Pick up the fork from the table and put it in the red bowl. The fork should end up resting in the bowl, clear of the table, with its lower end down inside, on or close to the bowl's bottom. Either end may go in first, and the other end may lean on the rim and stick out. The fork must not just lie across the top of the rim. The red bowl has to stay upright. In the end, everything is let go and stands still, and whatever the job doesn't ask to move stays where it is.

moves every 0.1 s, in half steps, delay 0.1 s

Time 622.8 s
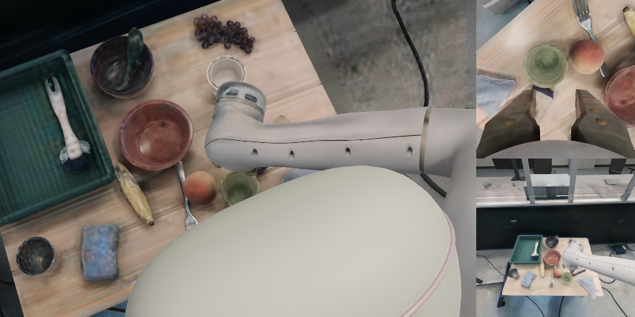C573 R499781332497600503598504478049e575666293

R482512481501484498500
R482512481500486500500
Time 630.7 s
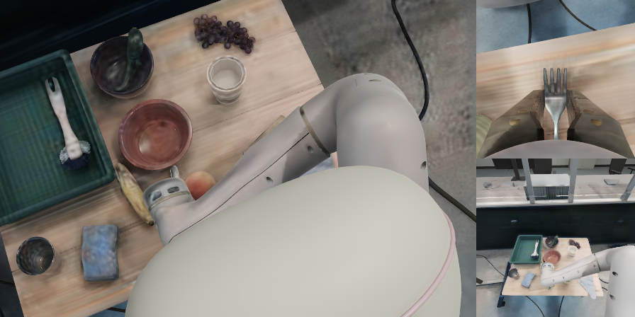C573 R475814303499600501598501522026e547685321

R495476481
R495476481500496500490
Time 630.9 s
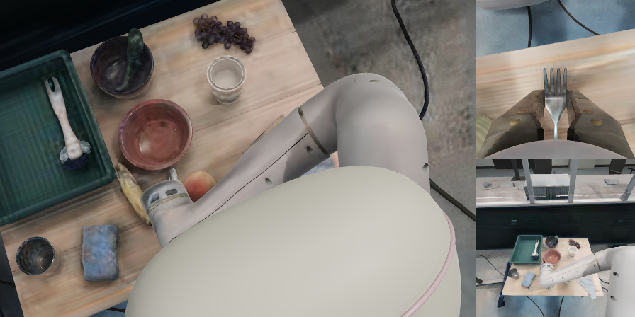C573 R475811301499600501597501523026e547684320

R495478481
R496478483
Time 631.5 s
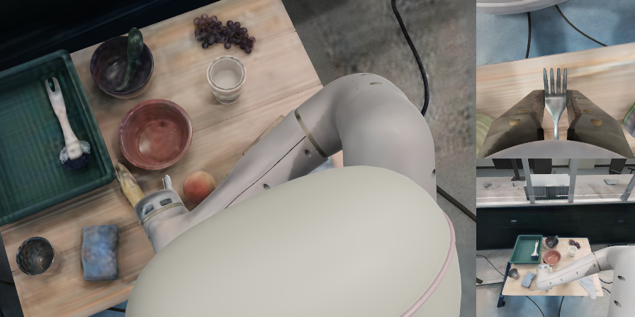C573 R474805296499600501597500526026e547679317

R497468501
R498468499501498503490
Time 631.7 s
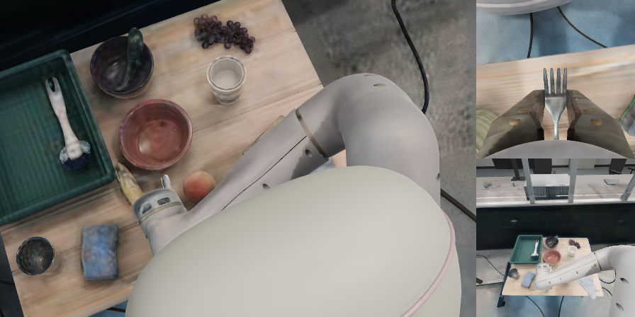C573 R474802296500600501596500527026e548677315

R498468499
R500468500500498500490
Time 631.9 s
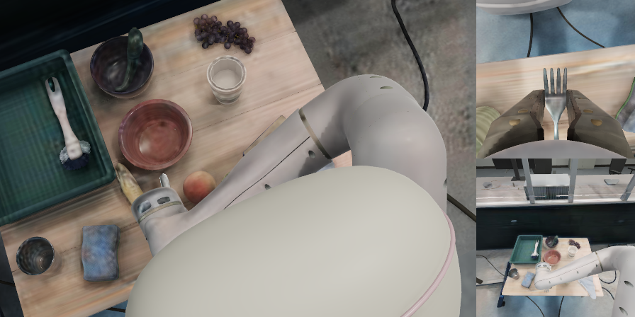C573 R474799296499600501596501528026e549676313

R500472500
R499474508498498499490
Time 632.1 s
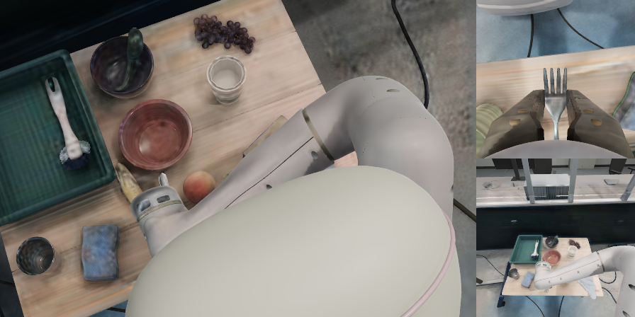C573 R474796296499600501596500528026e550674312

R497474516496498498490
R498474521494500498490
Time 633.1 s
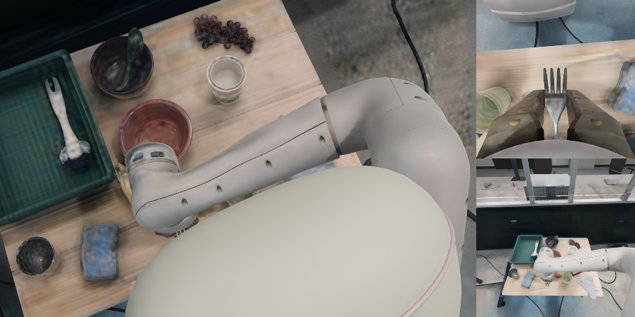C573 R473785304503599490595500531026e554673310

R495488526490500498490
R495490526493500497490
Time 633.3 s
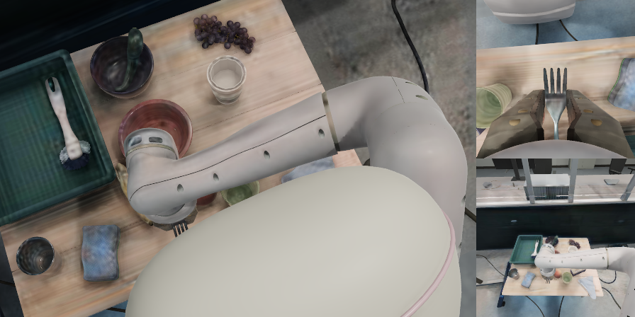C573 R473784307504599487595500531026e554674311

R494490526493500497490
R494490524490500498490
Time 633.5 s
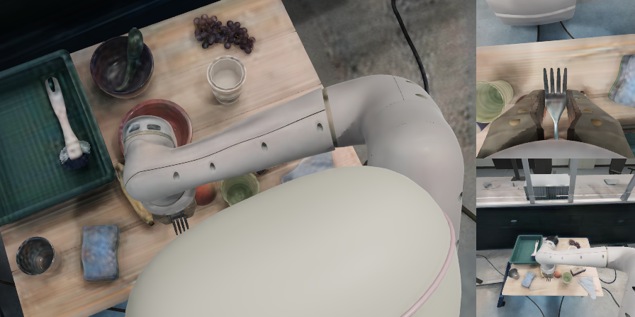C573 R472782310505599484595500531026e554675312

R495490522490502498490
R494494524493502497490
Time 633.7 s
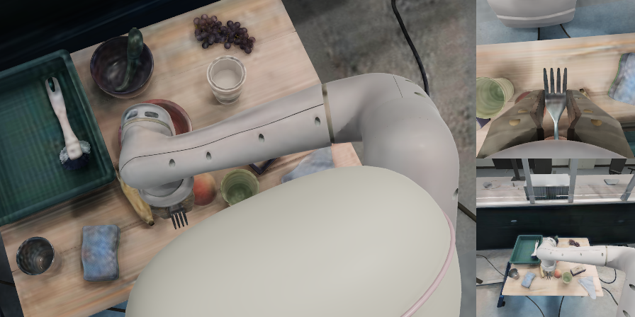C573 R472781312506598481595500531026e553676313

R491496527493500497490e478498510
R491498527490500498490e474496511
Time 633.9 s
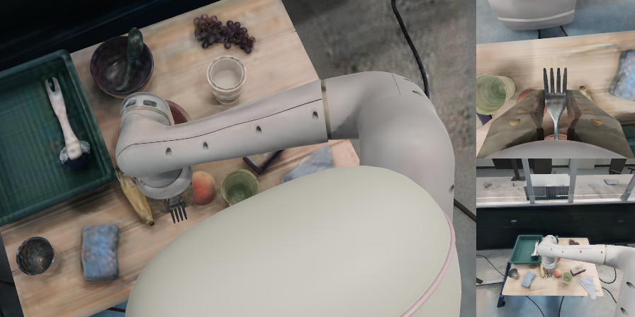C573 R471781314507597478595500531026e551676314

R491494531493500497490
R491494531493500497490
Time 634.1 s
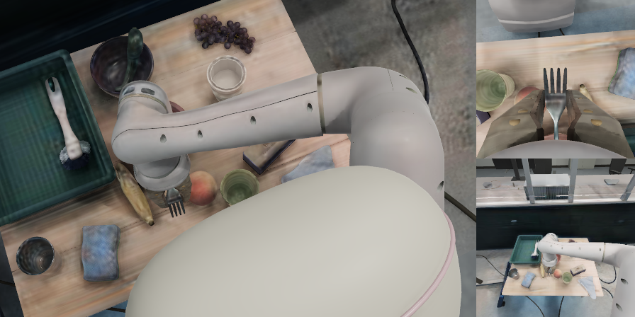C573 R471780317508597475595500531026e549676315

R490496528490500498490
R491500527490500498490e471498512
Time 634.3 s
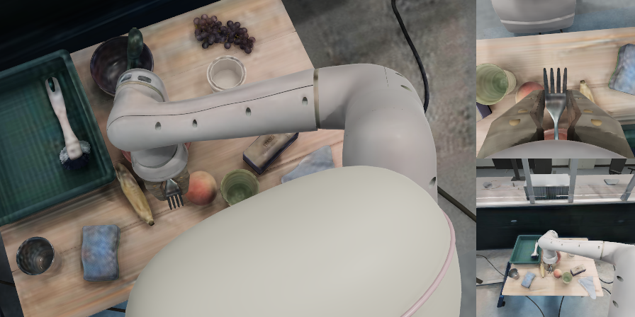C573 R470779320509596472595500531026e547677316

R492500525491500496490e468490508
R492496525
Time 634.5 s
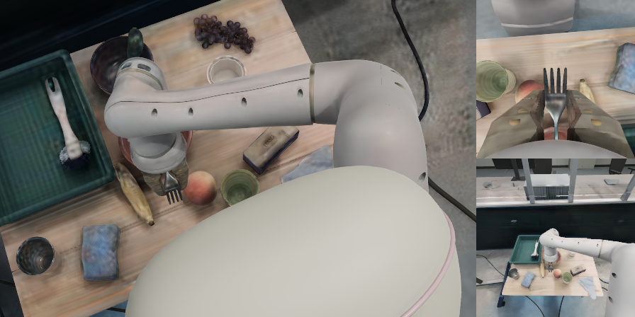C573 R469780323510594468595501531026e545677318

R491498522496500498490
R492500518494500498490
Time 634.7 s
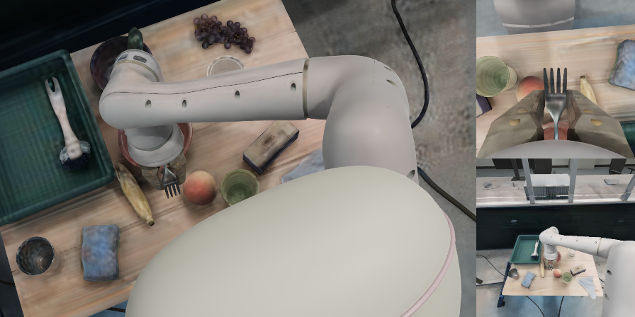C573 R468779325510594468595500531026e543677318

R493502517e474490504
R494502515496500500490e472482499
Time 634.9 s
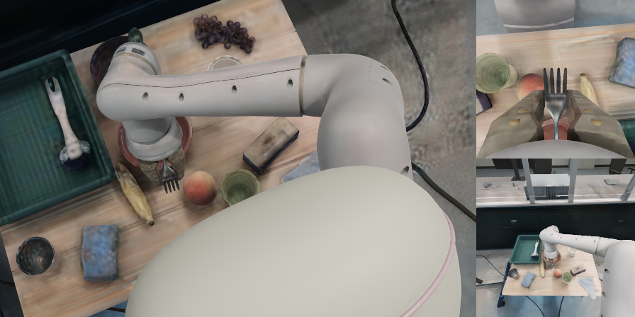C573 R468780326511593465595500530026e541677319

R495498517
R493498517498500499490
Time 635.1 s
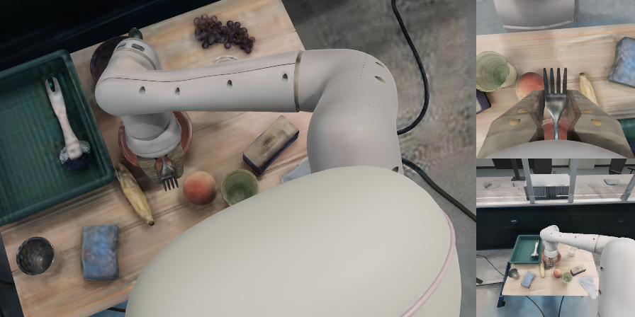C573 R467780328511593465595501530026e539676319

R495498513
R496502509496500498490e478490501
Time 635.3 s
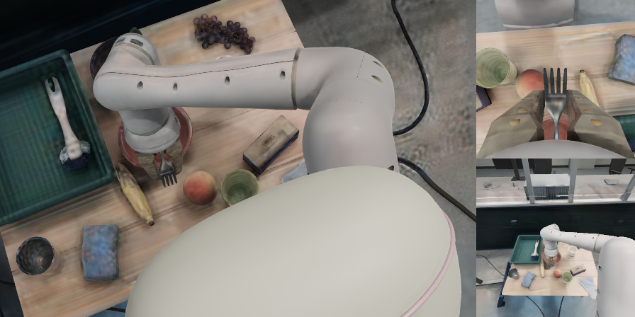C573 R467779329511593464595501531026e537675319

R496502509e474486500
R495500511
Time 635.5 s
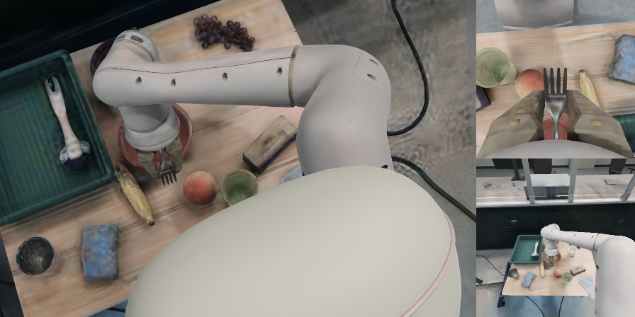C573 R467780330512592462595500530026e536675320

R495498511498500499490
R495498511
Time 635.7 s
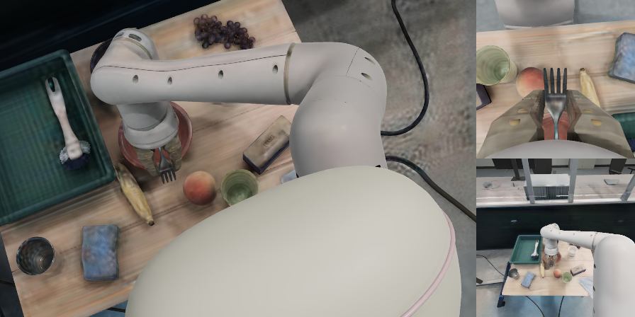C573 R466779331512592462595500530026e534675320

R496502509496500498490e478492501
R496502509e475488498
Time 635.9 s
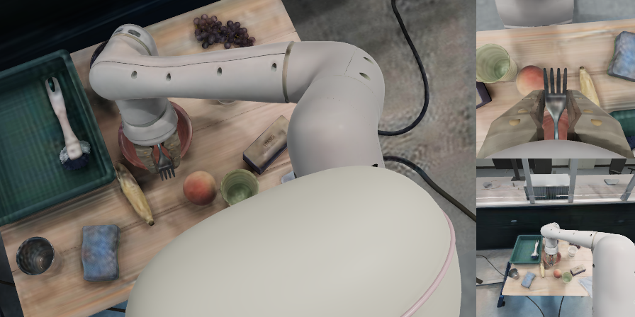C573 R466779332512591461595501530026e533674320

R495500511
R493498510498498499490
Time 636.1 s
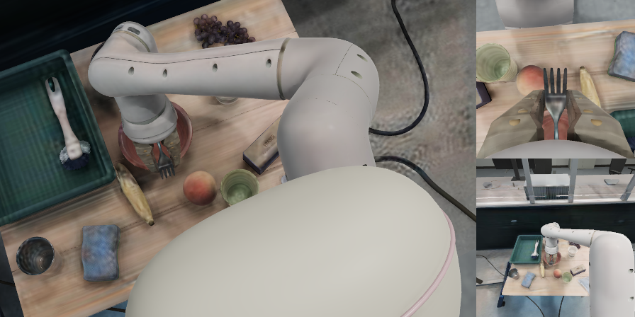C573 R466780333513591461595500530026e531674320

R493498510
R495502507e481490499
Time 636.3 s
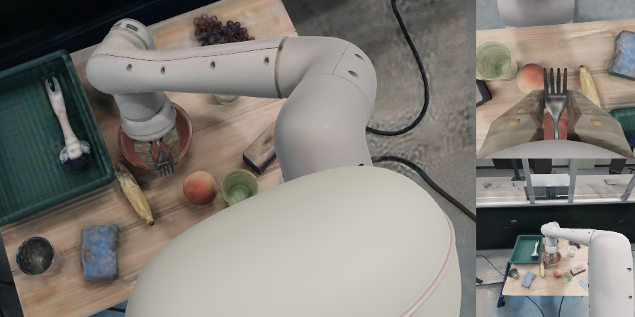C573 R465779334513591460595500531026e530674320

Re487488495
hold
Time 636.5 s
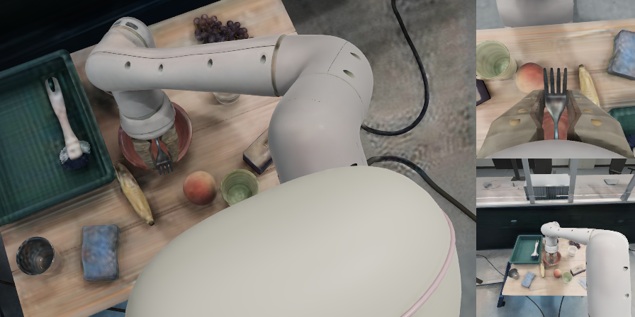C573 R465780334513591460595500531026e529673320

hold
hold
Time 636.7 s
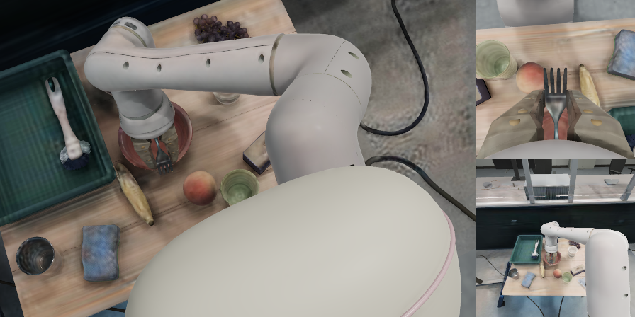C573 R465779334513591460595500531026e528673320

hold
R500510500
R500524500
R502532501
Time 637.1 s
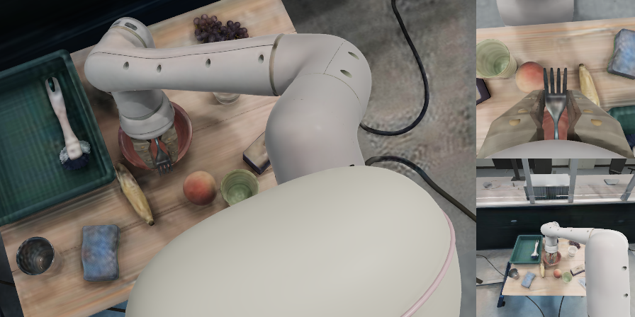C573 R465781334513591460595500531026e528673320

R503532499
R501528498e485502505
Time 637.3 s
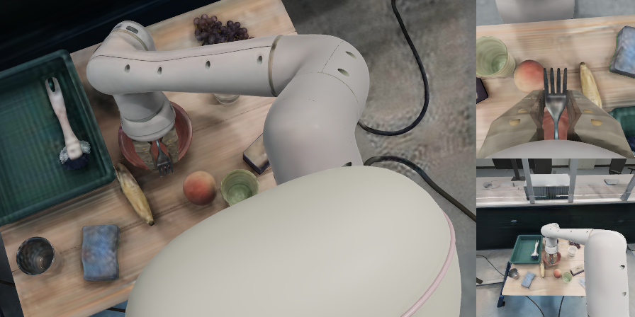C573 R465784334513591460595500531026e527674321

R501524498e484500502
R500520500
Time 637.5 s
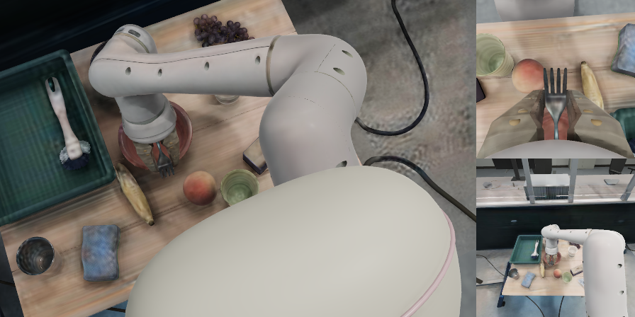C573 R465787334513591460595500531026e526674321

R500518500
R500520500
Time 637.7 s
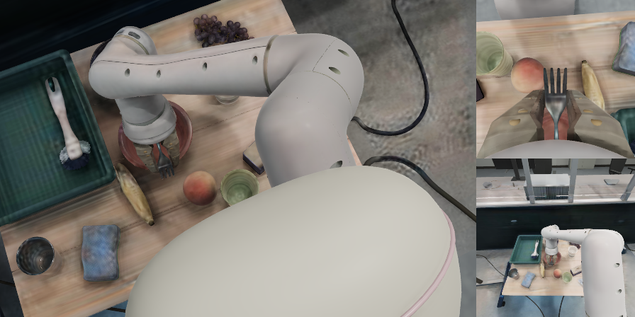C573 R465788334513591460595500531026e525675322

R500520500
R500518500
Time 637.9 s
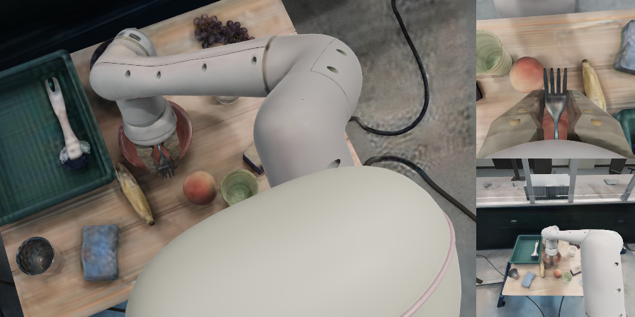C573 R465790334513591460595500531026e525676322

R503516499
R503516499
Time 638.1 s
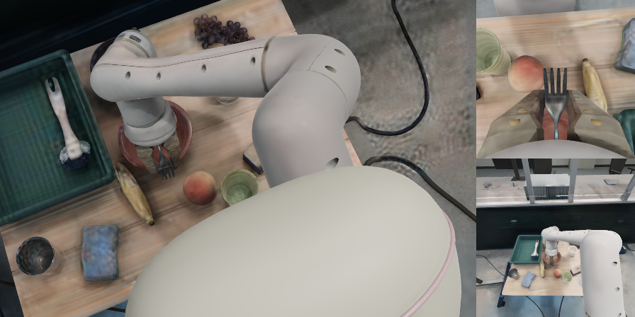C573 R465791334513591460595500531026e525676323

R502514501
R502512501e489498500
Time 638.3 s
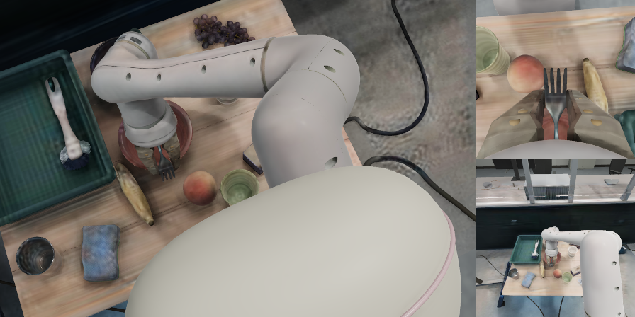C573 R465792334513591460595500531026e524677323

R500512500e489498500
R500510500
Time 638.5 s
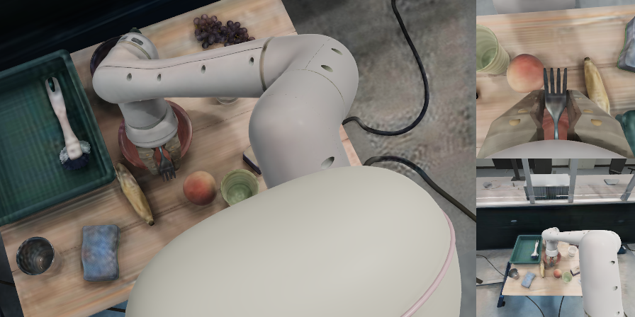C573 R465793334513591460595500531026e524677323

R500510500
R501512498
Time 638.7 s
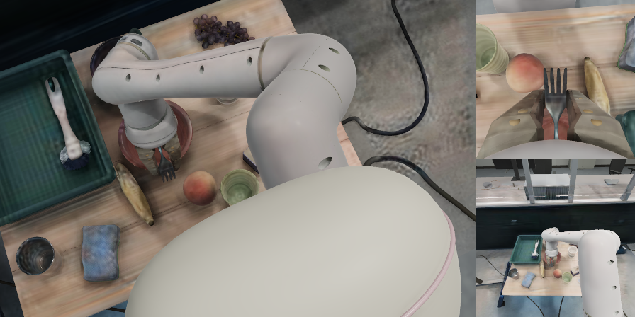C573 R465794335513591460595500531026e523677323

R501514498
R500514500
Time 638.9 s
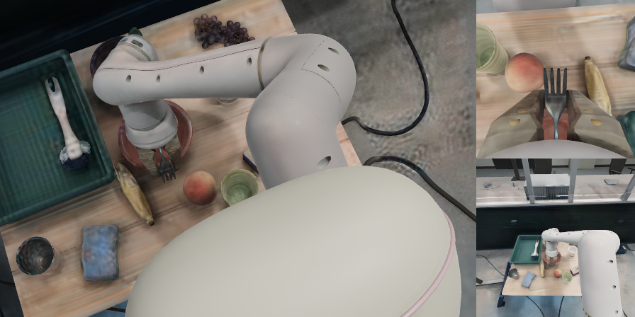C573 R465795334513591460595500531026e523677324

R500514500
R500512500
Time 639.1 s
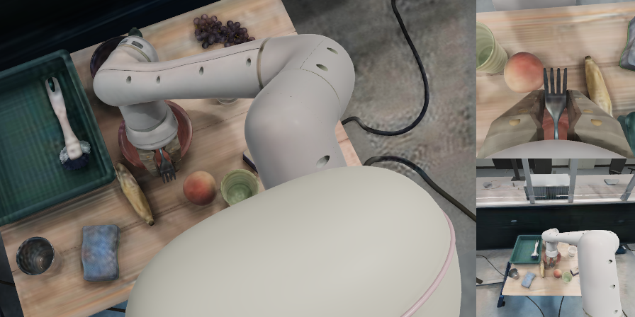C573 R465796334513591460595500531026e523678324

R500508500
R500504500
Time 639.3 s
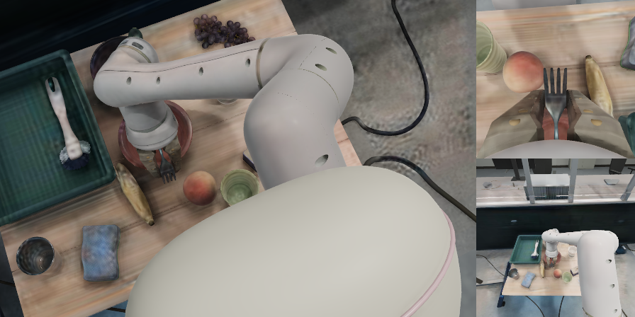C573 R465796334513591460595500531026e522678324

hold
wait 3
R500502500500502500524
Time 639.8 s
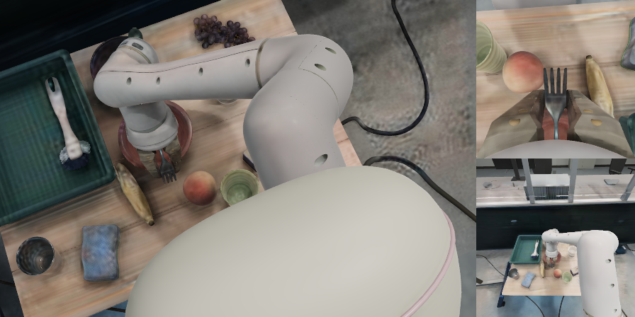C573 R465797334513591460595500531026e522678324

R500500500500502500524
R502500501500500500520
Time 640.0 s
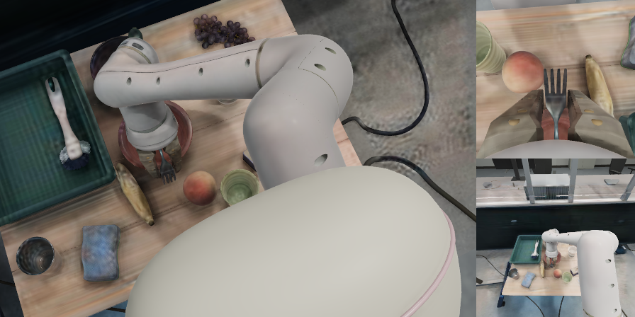C573 R465797334513591460595500531046e522678324

hold
hold
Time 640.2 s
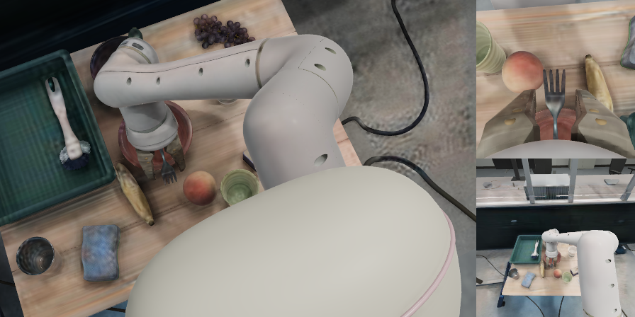C573 R465797334513591460595500531049e522678324

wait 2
R502488501
R501476503502500501500
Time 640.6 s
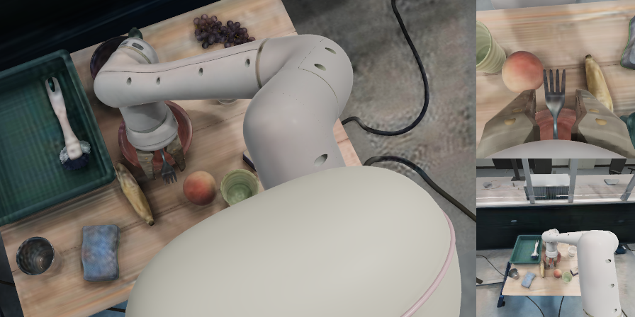C573 R465797334513591460595500531049e523678324

R498468504504500502500
R497466501506500502500
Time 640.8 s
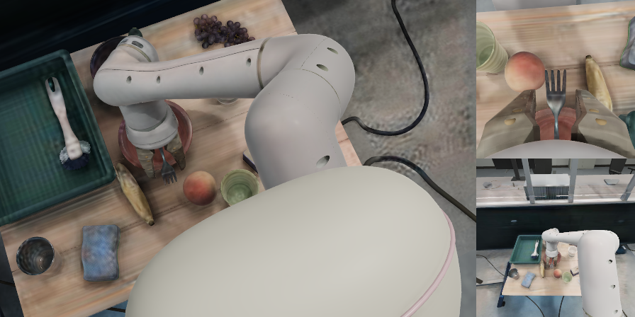C573 R465794335513591461595500531049e523676323

R497466501
R499476502
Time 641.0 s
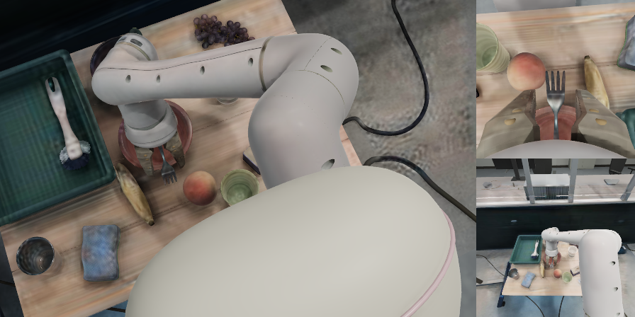C573 R465791335512592462595500531049e524675322

R499478502504500502500
R500472500507500503500
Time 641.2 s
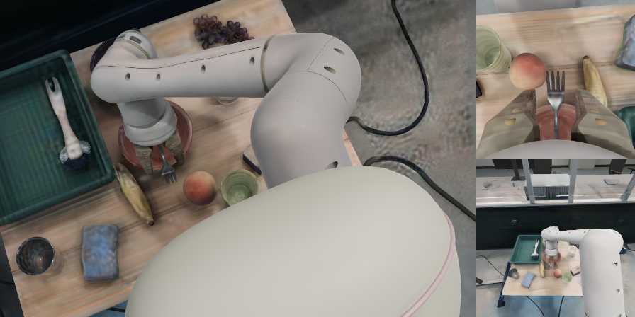C573 R465789335512592463595500531049e525673321

R497466501509500504500
R499466502509500504500
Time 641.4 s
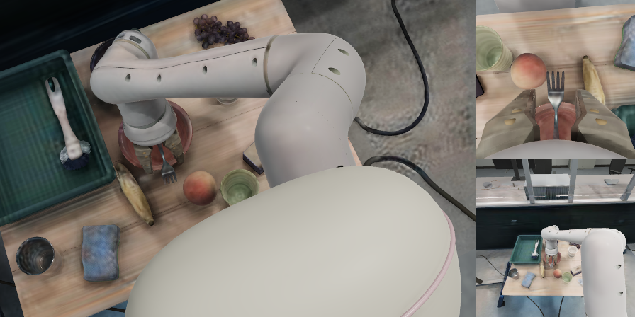C573 R465786335511593466595500531049e526671319

R499466502509502504500
R500466500509502504500
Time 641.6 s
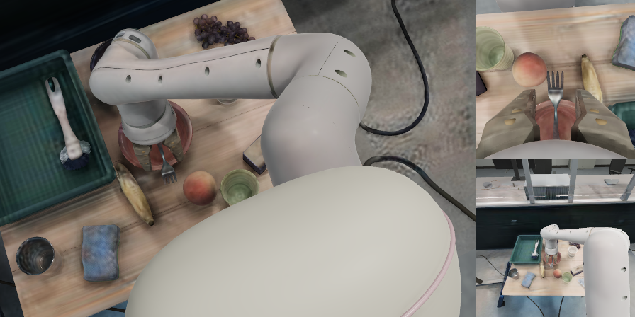C573 R465783336510594469595500531049e528668317

R497466501509500504500
R498474499507500503500
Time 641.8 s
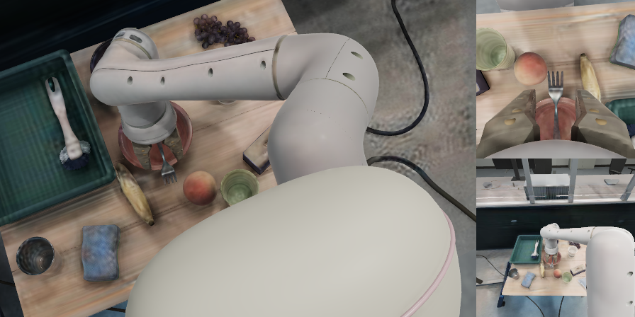C573 R465780336509596472595500531049e529666315

R500474500506500500521
R500472500508500501521
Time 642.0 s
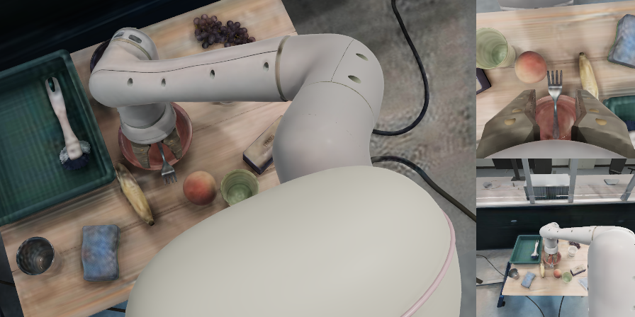C573 R465778336508596474595500531058e530664313

R498468499507500503511
R499466497507500503500
